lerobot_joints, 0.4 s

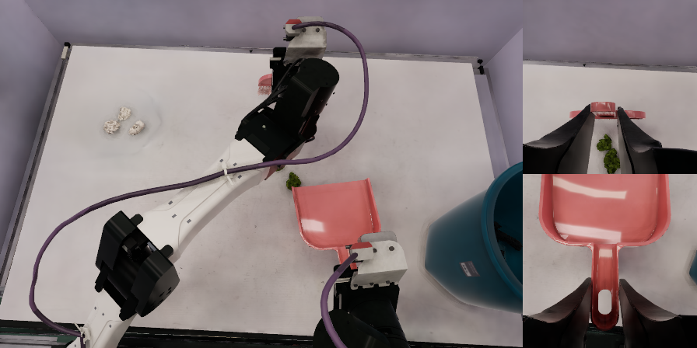R joints 65 59 57 -55 42 42, 184 -141 204, 78 6 -62, 13 -99 7, 25. L joints -42 138 127 -7 -42 -12, 568 -38 217, 97 5 -22, 6 -100 0, 21. Camera 147 2 763, 34 1 -94, 4 -100 1
{"right_j1.pos": 64.6, "right_j2.pos": 59.3, "right_j3.pos": 56.6, "right_j4.pos": -55.2, "right_j5.pos": 42.1, "right_j6.pos": 42.1, "right_grip.pos": 30, "left_j1.pos": -41.7, "left_j2.pos": 138.1, "left_j3.pos": 127.3, "left_j4.pos": -6.7, "left_j5.pos": -42.3, "left_j6.pos": -12.4, "left_grip.pos": 25}

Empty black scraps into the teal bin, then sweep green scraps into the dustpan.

{"right_j1.pos": 67.4, "right_j2.pos": 69.5, "right_j3.pos": 50.3, "right_j4.pos": -41.3, "right_j5.pos": 45.7, "right_j6.pos": 50.0, "right_grip.pos": 0, "left_j1.pos": -41.7, "left_j2.pos": 138.1, "left_j3.pos": 127.3, "left_j4.pos": -6.7, "left_j5.pos": -42.3, "left_j6.pos": -12.4, "left_grip.pos": 0}
